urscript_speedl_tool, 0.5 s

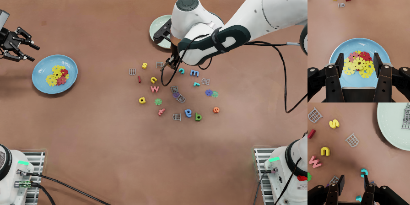R 104 996 640, -1 100 3, 65 -1 76, 44. L -472 920 636, 77 62 -16, -20 0 -98, 53. Camera 1083, 0 91 42, 100 0 0

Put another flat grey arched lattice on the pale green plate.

speedl(in_tool([-0.102, -0.084, 0.021, 0.01, -0.04, -0.06]), a=5) # right
rq_move(128) # right
speedl(in_tool([0.000, 0.000, 0.000, 0.00, 0.00, 0.00]), a=5) # left
rq_move(102) # left
